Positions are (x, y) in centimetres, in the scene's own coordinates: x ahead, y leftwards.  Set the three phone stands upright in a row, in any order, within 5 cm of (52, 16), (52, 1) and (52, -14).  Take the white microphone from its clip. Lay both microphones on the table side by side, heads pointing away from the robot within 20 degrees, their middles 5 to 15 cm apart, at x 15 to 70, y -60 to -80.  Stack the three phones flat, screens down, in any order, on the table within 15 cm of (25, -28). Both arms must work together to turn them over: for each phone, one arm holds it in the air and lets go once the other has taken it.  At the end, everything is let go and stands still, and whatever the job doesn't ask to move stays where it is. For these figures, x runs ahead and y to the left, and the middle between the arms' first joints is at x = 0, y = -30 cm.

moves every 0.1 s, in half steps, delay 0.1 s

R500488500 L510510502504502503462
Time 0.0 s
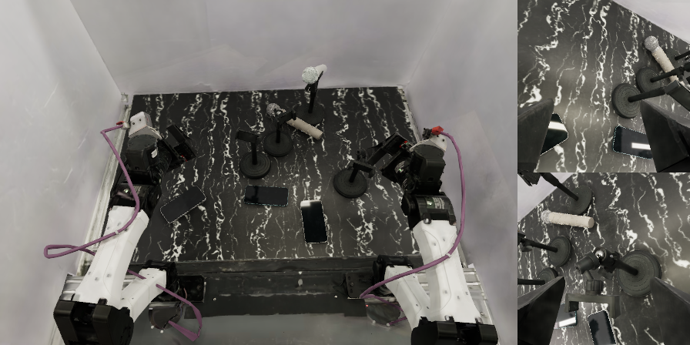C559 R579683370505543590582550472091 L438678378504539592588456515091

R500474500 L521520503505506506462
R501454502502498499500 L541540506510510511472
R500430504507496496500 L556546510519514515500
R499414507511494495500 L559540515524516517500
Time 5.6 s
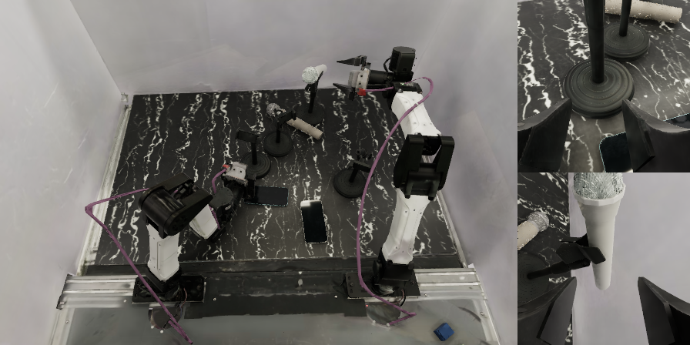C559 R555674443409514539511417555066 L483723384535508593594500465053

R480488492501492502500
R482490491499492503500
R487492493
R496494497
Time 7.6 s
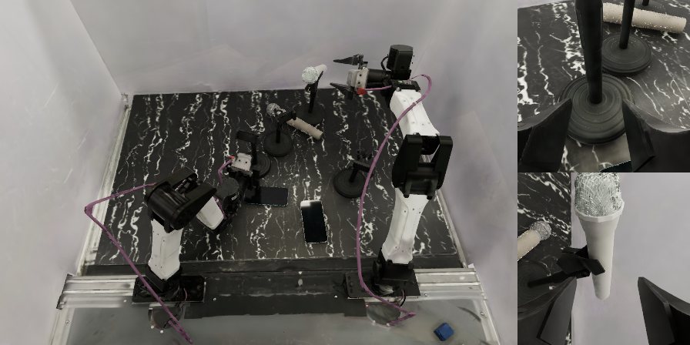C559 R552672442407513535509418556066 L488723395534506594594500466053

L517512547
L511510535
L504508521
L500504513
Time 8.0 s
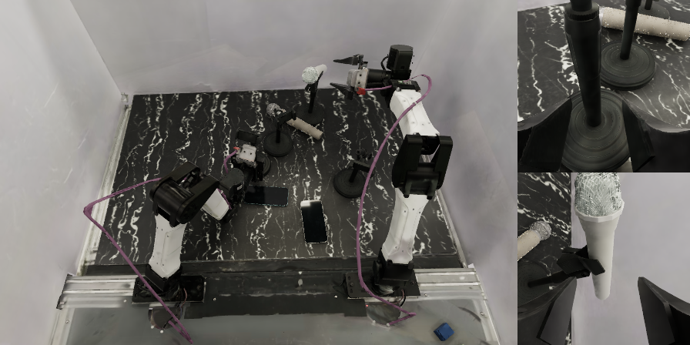C559 R552672442407513535509418556066 L490724400534508594594500465053

L498502510498502501460
L497500508500500500460
L497498508500500500460
L501498506502502499483
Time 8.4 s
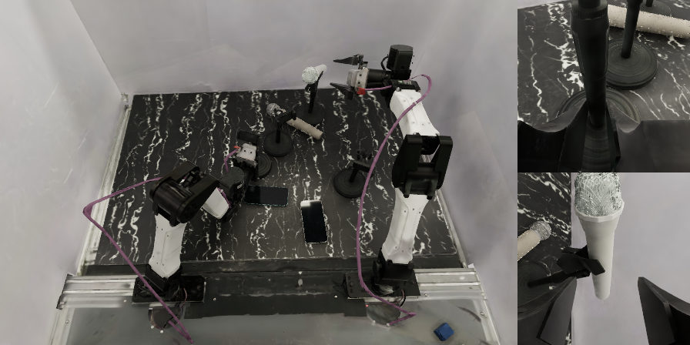C559 R552672442407513535509418556066 L490725401535509593594500465018

L501498506502500499483
L500498504502500499483
hold
hold
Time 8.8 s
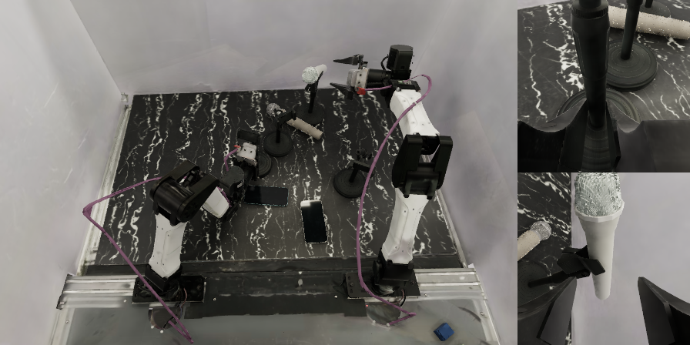C559 R552672442407513535509418556066 L490725401535509593594500465018

L498488501
L498480501
L498460501
L498440501
L498432501
L498426501
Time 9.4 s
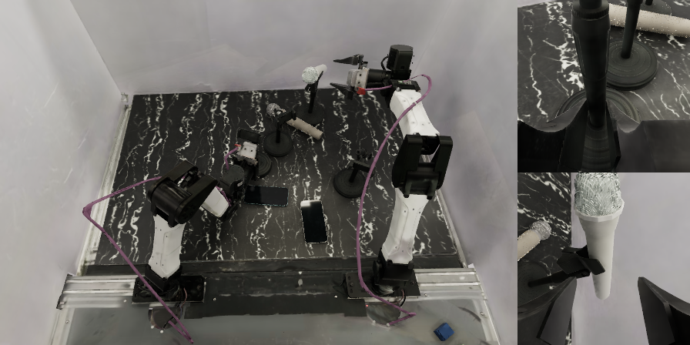C559 R552672442407513535509418556066 L490724401535513593594501465018

L502428504509500496490
L503430505512500492490
L505430506515500490490
L506430508515500490490
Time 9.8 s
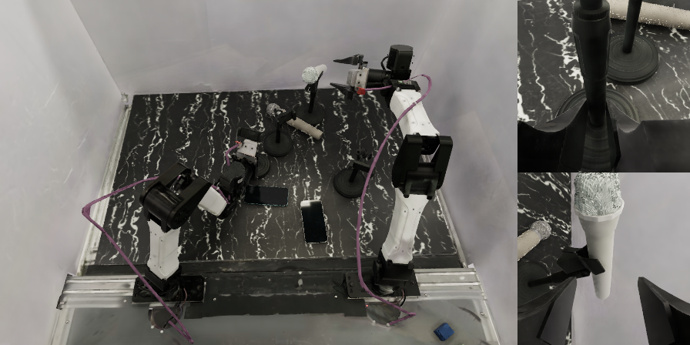C559 R552672442407513535509418556066 L489724400535517592594502465018

L506432508515500490490
L506430508515500490490
L506432508517500489490
L507434510517500489490
